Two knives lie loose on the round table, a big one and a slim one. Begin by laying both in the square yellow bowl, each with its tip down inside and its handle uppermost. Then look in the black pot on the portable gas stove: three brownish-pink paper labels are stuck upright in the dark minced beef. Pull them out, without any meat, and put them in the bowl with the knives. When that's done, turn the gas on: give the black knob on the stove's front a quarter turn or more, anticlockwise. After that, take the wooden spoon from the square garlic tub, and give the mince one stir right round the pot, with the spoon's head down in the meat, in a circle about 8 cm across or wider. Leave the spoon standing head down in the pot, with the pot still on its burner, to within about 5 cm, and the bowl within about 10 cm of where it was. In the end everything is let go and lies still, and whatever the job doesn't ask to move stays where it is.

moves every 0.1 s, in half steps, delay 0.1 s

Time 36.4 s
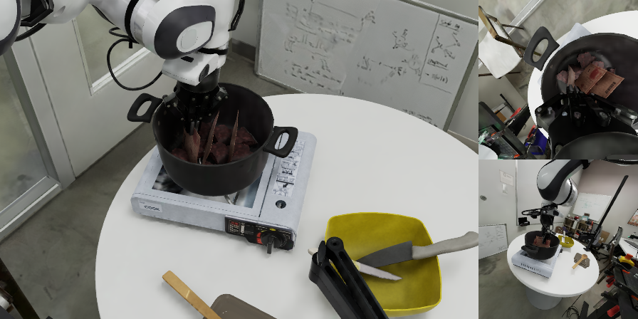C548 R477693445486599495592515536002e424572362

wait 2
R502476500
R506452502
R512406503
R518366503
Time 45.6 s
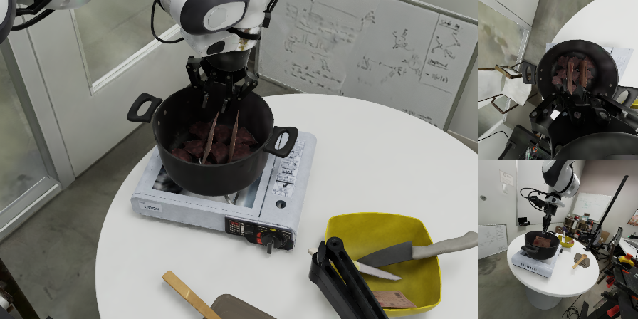C548 R488681448480598505597520486030e426572362

R522500497494496500500
R518498495494498500500
R514500495494498500500
R510502498
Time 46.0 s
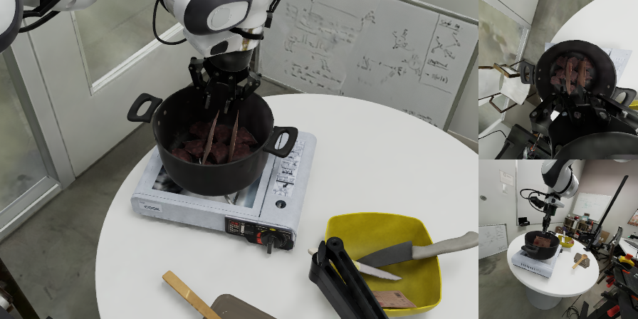C548 R489681448480598504597520487030e427573362

R506502500
hold
hold
hold
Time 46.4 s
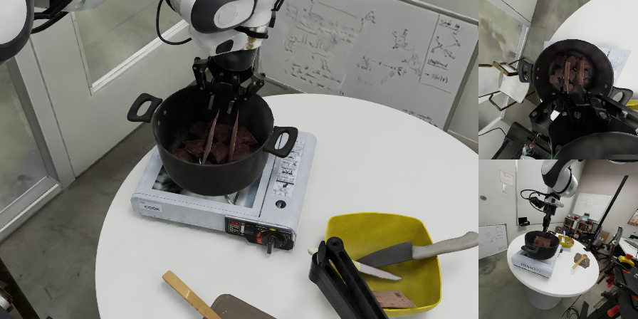C548 R490681448480598503597520488030e429574362

hold
hold
hold
hold
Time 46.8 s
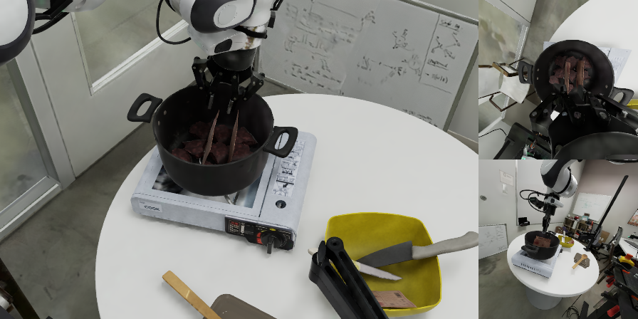C548 R490681448480598503597520487030e429574362

R496514500500500502500
R492530500500502504500
R484560505500502506500
R478584507502504508500
R480584511504504506500
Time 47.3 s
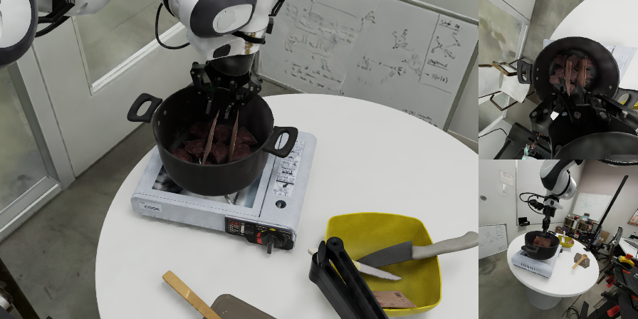C548 R488686447478598500597522486030e429577363

R487574517506504504500
R493558518508504502500
R495544520508502502500
R499526520508502502500
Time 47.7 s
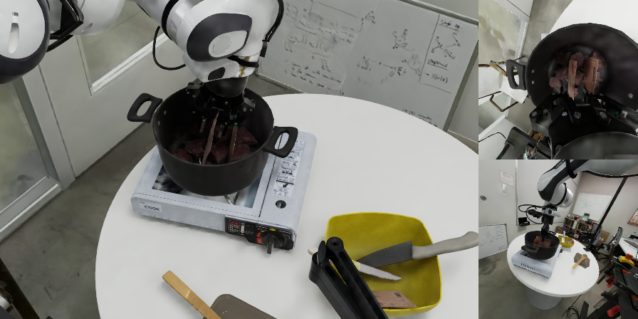C548 R485697447477597499596523485030e429581365

R503514520510502502500
R505506520510502502470
R505502518510502502470
R505502516510502502472
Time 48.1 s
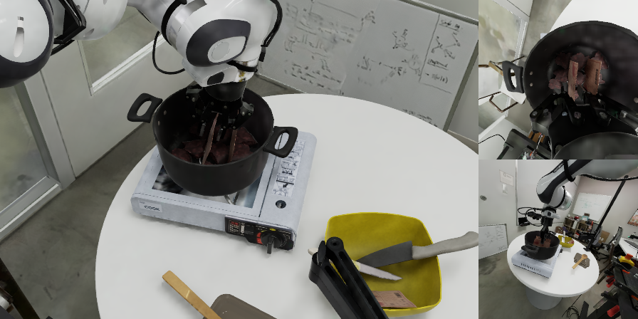C548 R485698447477597499596523485019e430582366

R503504516508502502481
R503504512508500502490
R502504508
R502504504
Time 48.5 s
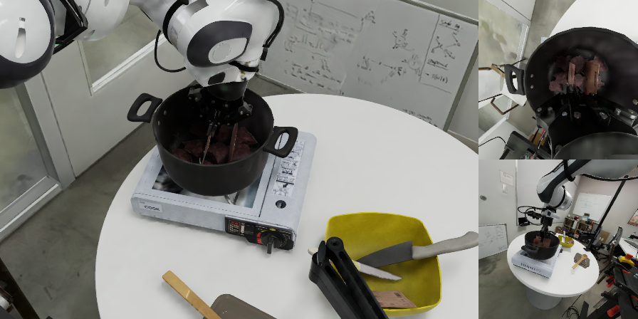C548 R486698449476597503596524484002e430582366

R500506502
R500506500
R500504498
R500504498
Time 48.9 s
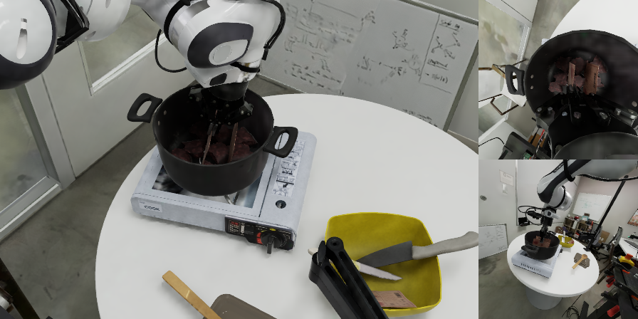C548 R486698449476597504596525485002e430582366

R500504498
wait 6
R506478496
R510454496
R522406493
R532360493
R538322488
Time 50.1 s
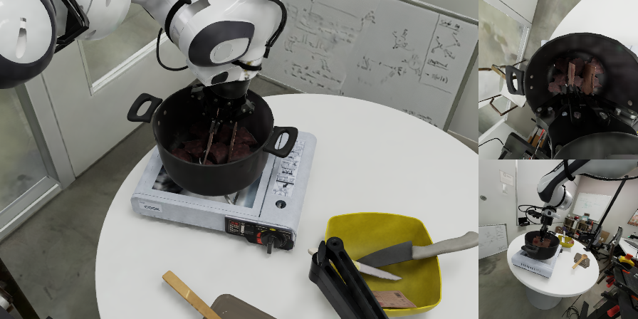C548 R488694450477597506596524485002e431580365

R537304480
R529326477492500502499
R521356475492502500499
R511408475490504500499
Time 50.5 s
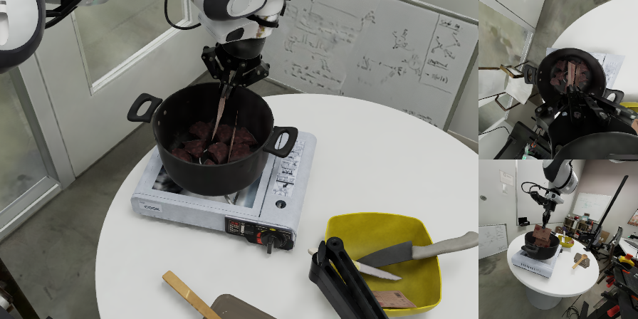C548 R494670451476597508596525488002e432573361

R503446476488504501499
R499470476488504501499
R499478478488504499499
R501476480488504499499
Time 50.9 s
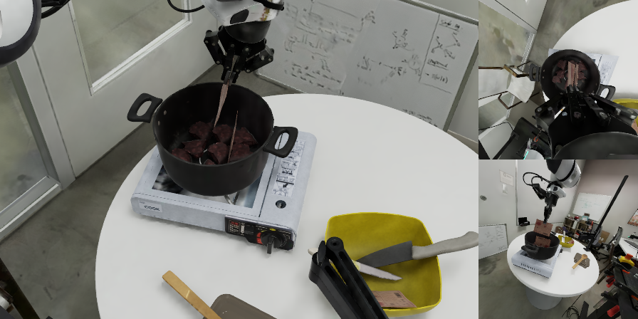C548 R494666450476597508596525488002e432571359

R499476480488504499499
R499476484492502500499
R500480490
R500486494
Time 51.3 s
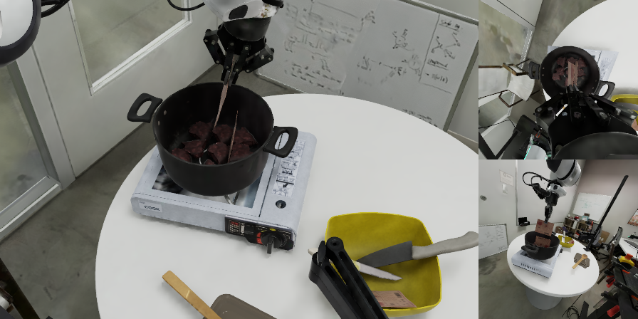C548 R494664448476597504596524485002e432571359

R500492496
hold
hold
hold
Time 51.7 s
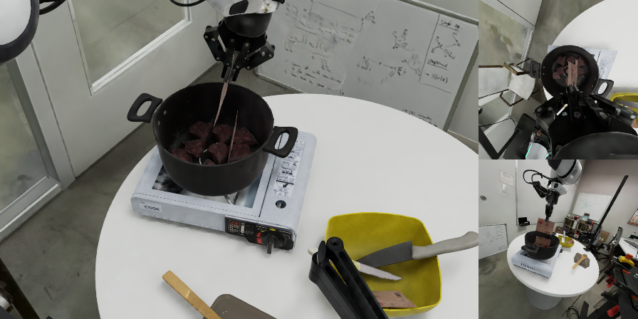C548 R495663447476597503596524484002e433569358

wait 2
R511500483500508500499
R525500469500514500499
R555494433502530500499
R580488404504542502499
R599486380506556502499
R606484365508564504499
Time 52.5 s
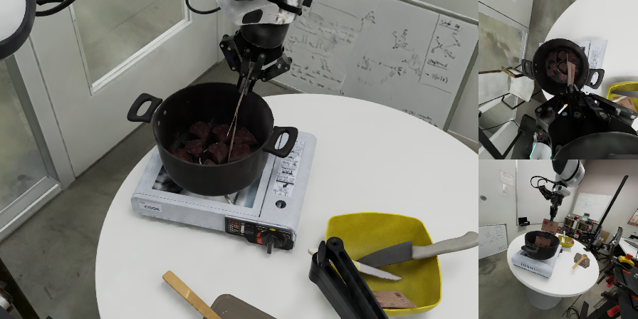C548 R506663435478597504592522469002e434566356

R606488363512570503499
R604494365512572503499
R602506369512574501499
R602516371512574501499
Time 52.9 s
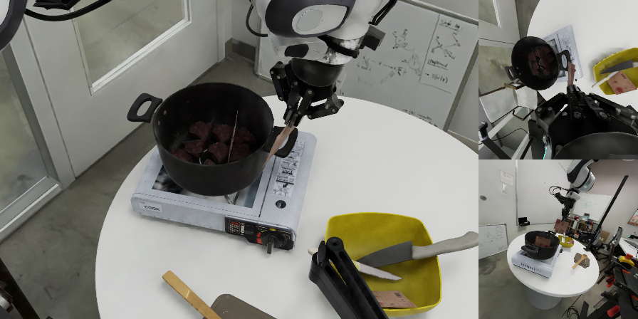C548 R525662413480597512576523440002e438561350

R605532375512576499499
R607544379512576499499
R603566385510578500499
R603586391510578498499
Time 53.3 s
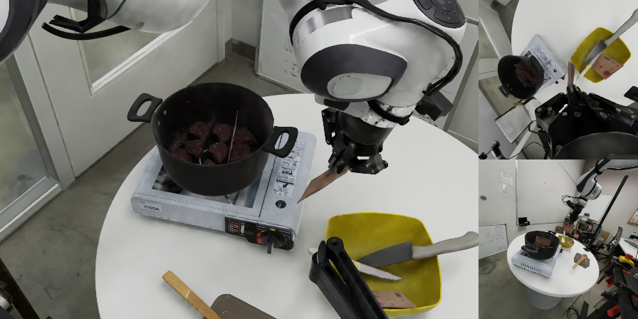C548 R540667392485596522549527417002e444560346

R598616406506574498499
R590642416504572496499
R583660432502566496499
R577668441502562496499e560610539
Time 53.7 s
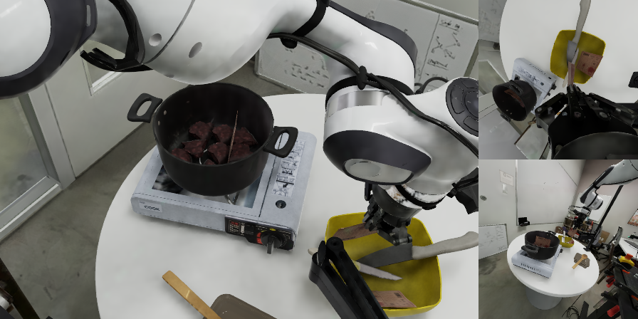C548 R552684376493596528516529406002e451567347

R566650455500548494499e552606536
R561628469500536494499
R552596490500522492499
R544574504502514492499
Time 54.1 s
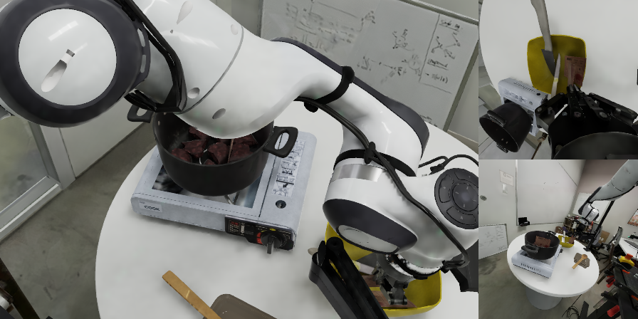C548 R556705369497596528497528404002e458578350

R538544508504510492524
R534522508504508492524
R530512505502506492521e502526510
R530506505502506492513e500522510
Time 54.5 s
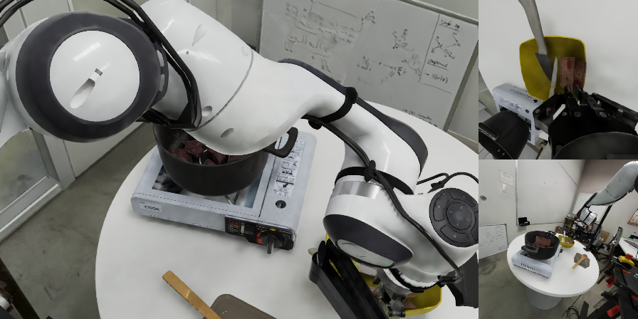C548 R558710369498596529495528404021e460583352

R528504505502504492505
R526504503502504492500
R520504501500502494500
R514504499
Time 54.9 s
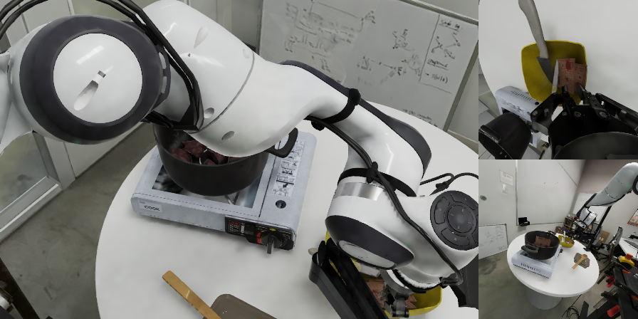C548 R560710370500595530493530405026e460584352

R508502500
hold
hold
hold
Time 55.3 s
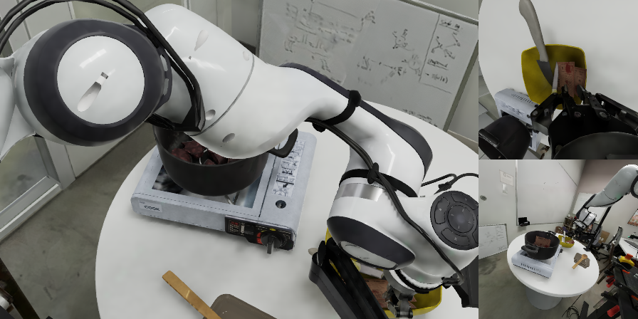C548 R562711370502596529493529405026e460586353

R498498498
R498498498
R498498498
R496500498
R496500498
R496500498
R496500498
R496476492
R495452484
R481410489500490500500
R464372500500480500500
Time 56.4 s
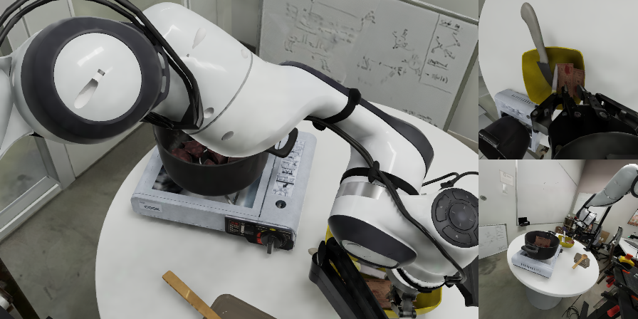C548 R563707368504596528494528404026e458583353

R428368545498456502500
R398378585496436502500
R375410620494420502500
R364438636492412500500
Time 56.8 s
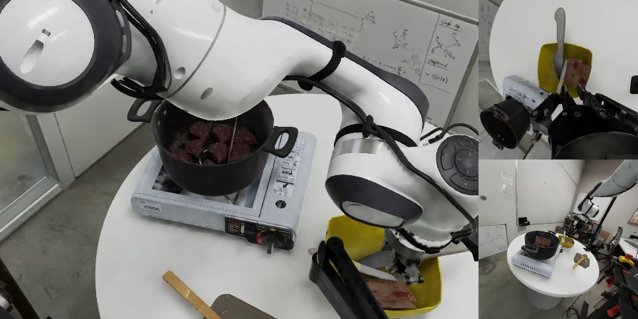C548 R553689382497596527525527407026e449574354

R364454638490408498500
R368462634488408499500
R372462634488410499500
R380458635490412498500
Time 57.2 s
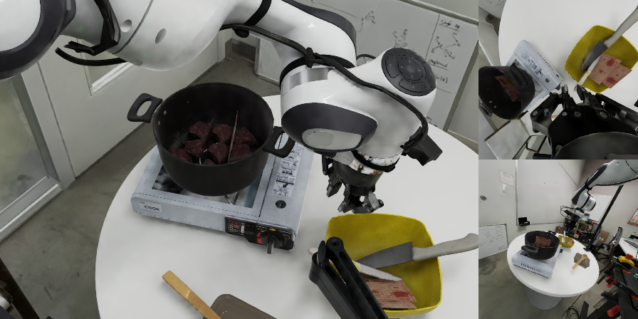C548 R535685402490598520561521423026e439570356

R384458637490416498500
R388460637492418498500
R390464639490424498500
R394470639490428496500
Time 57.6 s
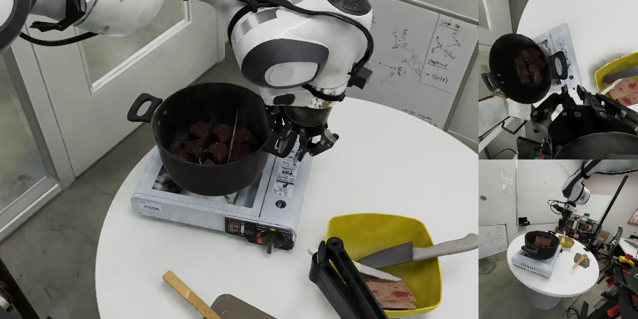C548 R517680425486598512587518454026e432570359

R404482632490436496505
R415494624488442495505
R442512589488456497500
R467524560488468497500e519550521
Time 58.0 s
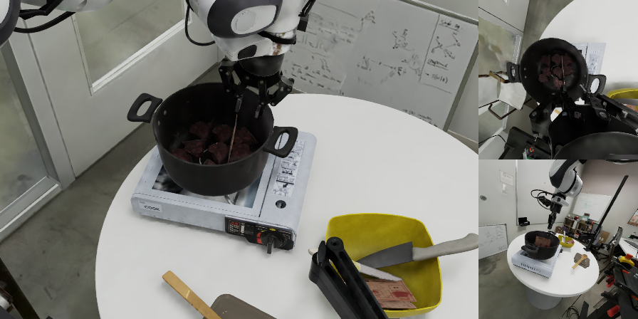C548 R500677445485599507597516482031e428573362

R493524526490482496500
R508516506492490498500
R518504497494496500500
R518496493494498500500
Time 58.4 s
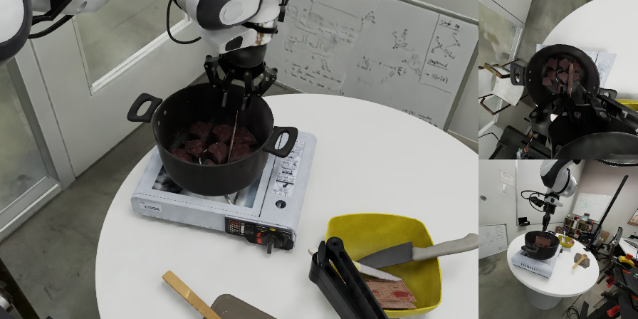C548 R497680449486599504598515488031e428577364

R514496493494498500500
R508496494494496500500
R504498496
hold
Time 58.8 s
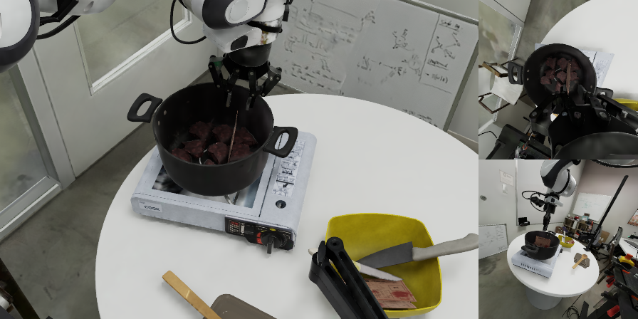C548 R499679448486599502598514490031e430578364

hold
hold
hold
hold
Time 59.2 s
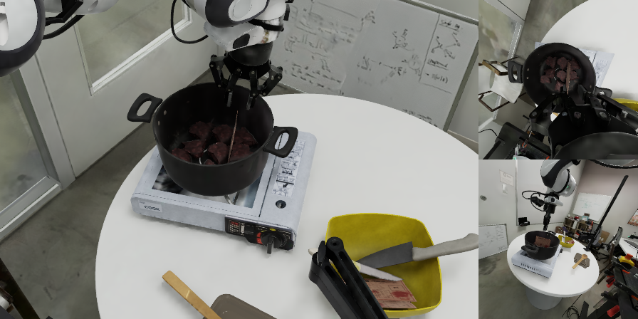C548 R499679448485599501598515490031e430578364

hold
hold
hold
hold
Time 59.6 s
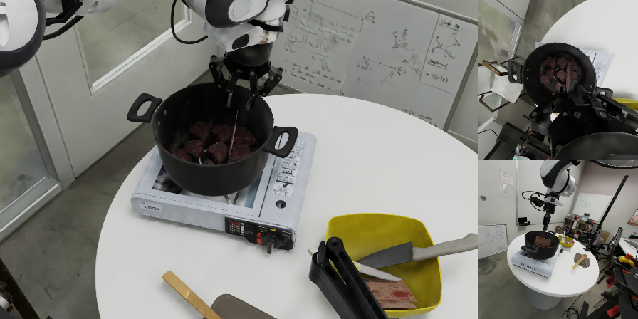C548 R499680448485599501598515489031e430578364

R498516500500500496500
R494534500500500494500
R490564502500500490500
R488590503499500486500
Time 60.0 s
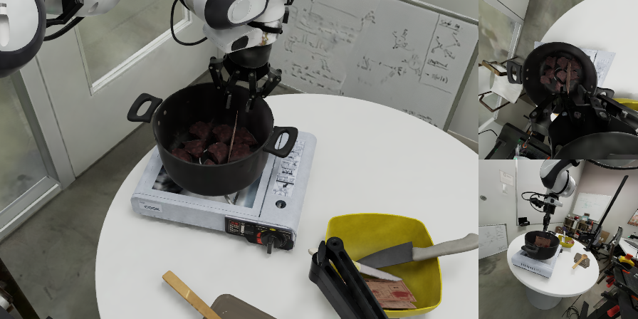C548 R499682449486599501598514489031e430580365

R490592500499500488500
R492582498502500490500
R496562498502500494500
R500546500504502496500
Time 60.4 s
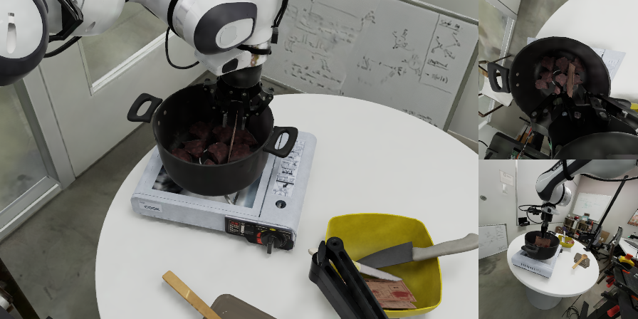C548 R497696448491600498599509490031e428585367

R500524502506502498500
R500510504506502498500
R500502506508502498470
R500500506508502500470
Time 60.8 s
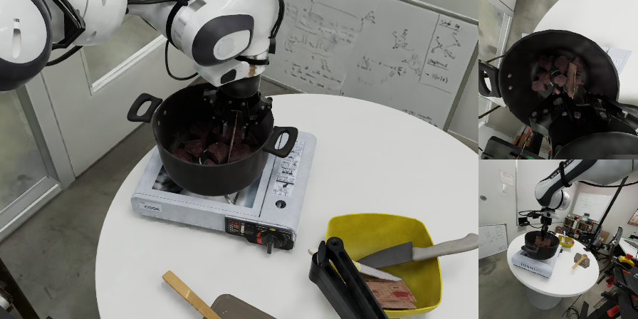C548 R497699448492600497599508490028e428587368

R498500506506502500472
R498500504506502500481
R498500502506502500490
hold
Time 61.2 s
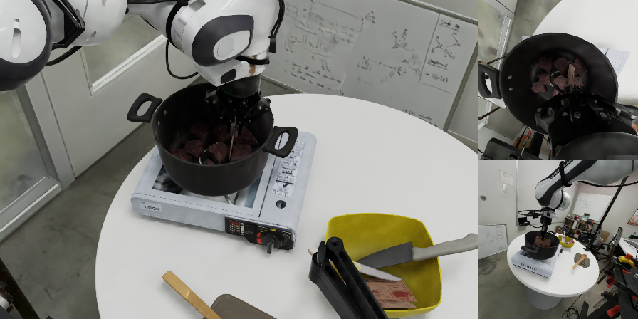C548 R497699449492600499599508489002e428587368

R498500496
R496500496
R496500496
R496500496
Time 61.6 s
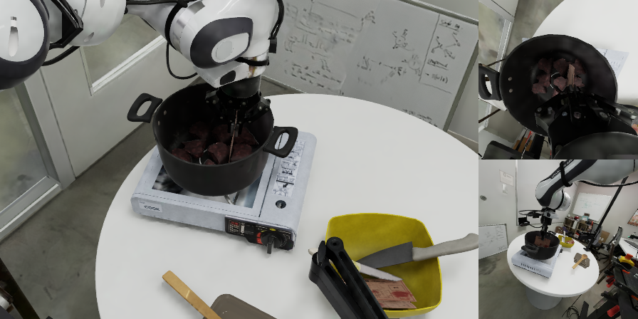C548 R497699449492600501599508489002e428586368

R498500496
R498500496
hold
hold
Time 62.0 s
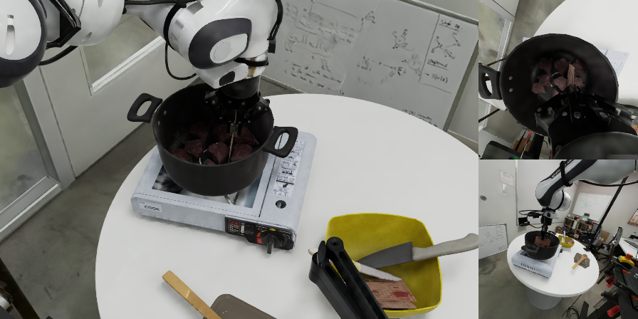C548 R497699449492600501599508489002e427585368

R502476498
R504452498
R508404498
R508362496
R510332494
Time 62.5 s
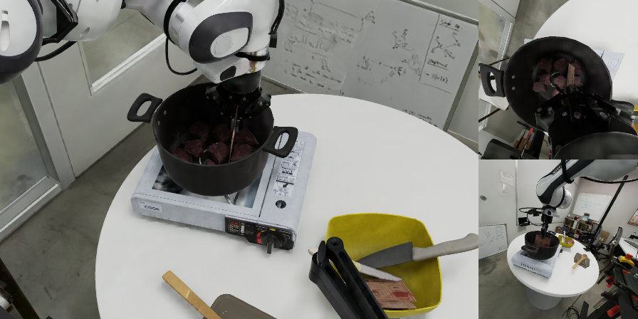C548 R498691450492600502599508489002e427582366

R510320490
R509346488
R507376488494502500498
R508426490492502498498
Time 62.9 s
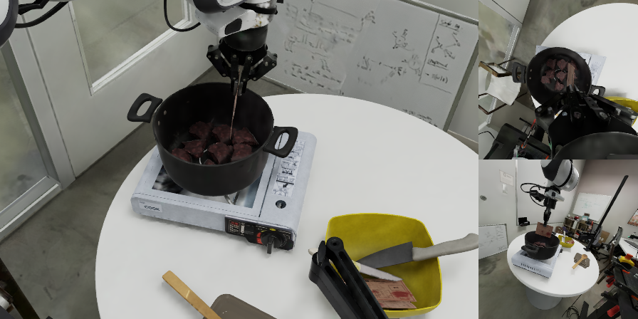C548 R499668450490599504599510491002e426573362

R508462492492502496498
R508484494492504494498
R510492496490504494498
R510492496490504494498
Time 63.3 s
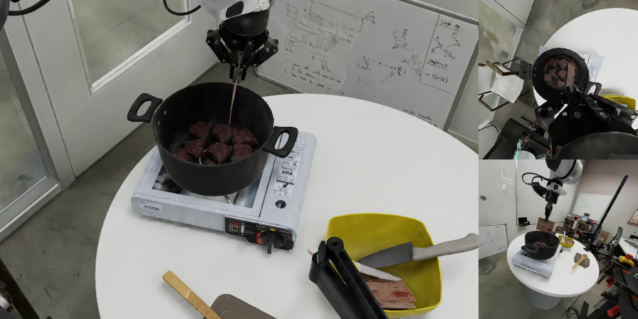C548 R498664449489599504599511491002e426570360

R510492496492504494498
R510492500494504494498
R508492504
R504496504
